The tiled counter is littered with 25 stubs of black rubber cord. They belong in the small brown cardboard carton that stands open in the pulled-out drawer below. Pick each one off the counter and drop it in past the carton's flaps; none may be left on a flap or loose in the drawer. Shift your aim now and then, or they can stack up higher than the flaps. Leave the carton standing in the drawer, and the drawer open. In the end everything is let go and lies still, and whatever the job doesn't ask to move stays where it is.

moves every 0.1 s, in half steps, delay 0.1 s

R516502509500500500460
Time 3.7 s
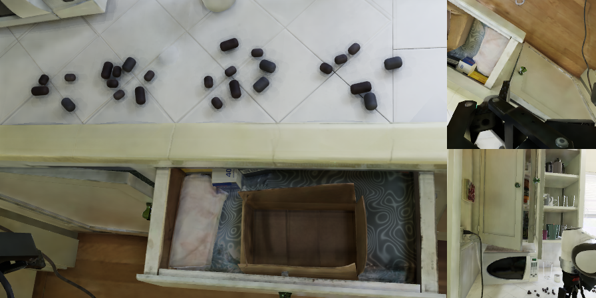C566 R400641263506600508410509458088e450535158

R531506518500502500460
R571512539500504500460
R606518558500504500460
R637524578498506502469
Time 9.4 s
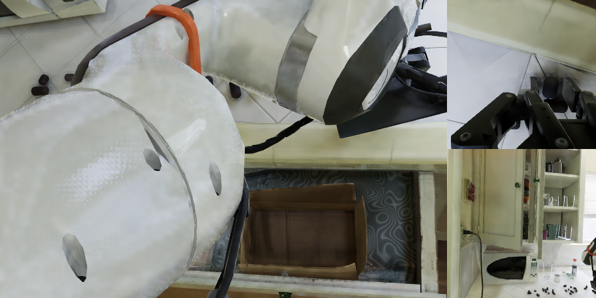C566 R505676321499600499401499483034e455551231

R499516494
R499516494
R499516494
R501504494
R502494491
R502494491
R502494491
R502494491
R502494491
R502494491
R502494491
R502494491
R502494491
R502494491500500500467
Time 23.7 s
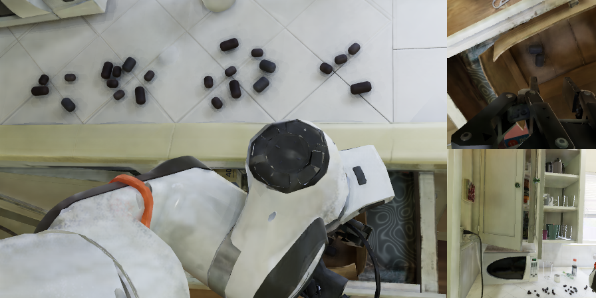C566 R485696284500600500414500550033e450542219

R508346525500534500500
R512328544502552500500
R527344582502570500500
R544370611502580498500
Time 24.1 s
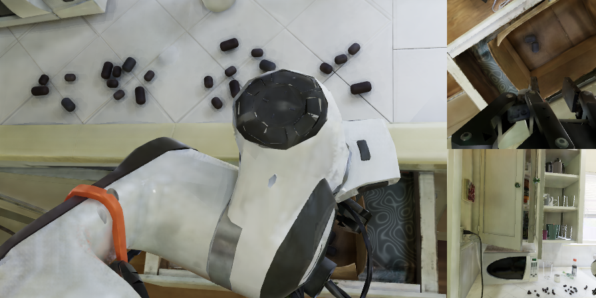C566 R487676288499600500423499564033e451536206

R559420642499584496500
R570464663495584495500
R573510674493578495500
R575544678490570494500
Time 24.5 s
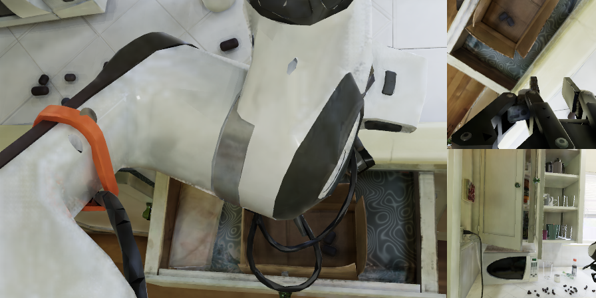C566 R493658305497600504455495589033e451537206

R565578649490552494500
R554598619490536494500
R535598574493522495500
R521588540495512497500
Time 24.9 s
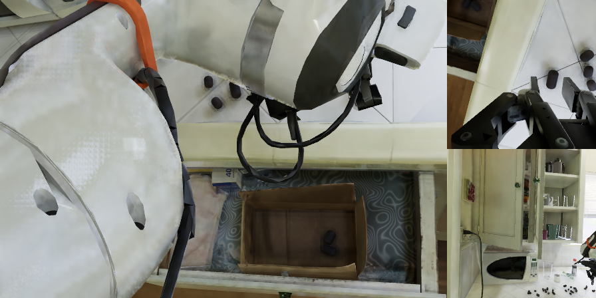C566 R500664323499600502479498598033e450546226

R511566520498508498500
R507548513500506498500
R506530517
R506522519503504497500
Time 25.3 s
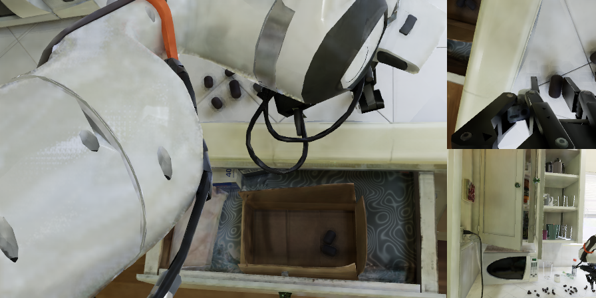C566 R501672324499600498482502598033e450551233

R506520519503504497500
R506518519503504497500
R506518519503504497500
R506518519503504497500
R506518517
